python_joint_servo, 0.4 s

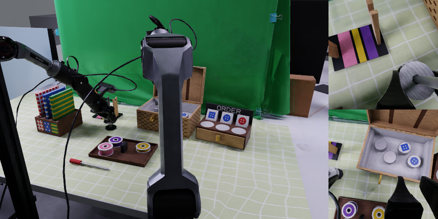R joints 25 109 -98 -11 52 21, 467 -121 195, 53 8 -84, 14 -99 0, 30. L joints -22 115 -72 4 17 -4, 453 116 49, 52 -20 -83, -36 -93 0, 49. Camera -370 -413 490, 87 31 -39, 34 -94 0
right.servo_j([0.442, 1.898, -1.702, -0.188, 0.900, 0.361])
right.gripper.move(0.030)
left.servo_j([-0.392, 2.014, -1.249, 0.070, 0.299, -0.069])
left.gripper.move(0.049)

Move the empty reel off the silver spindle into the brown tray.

right.servo_j([0.442, 1.898, -1.702, -0.186, 0.901, 0.355])
right.gripper.move(0.031)
left.servo_j([-0.398, 1.888, -1.374, 0.045, 0.530, -0.046])
left.gripper.move(0.040)
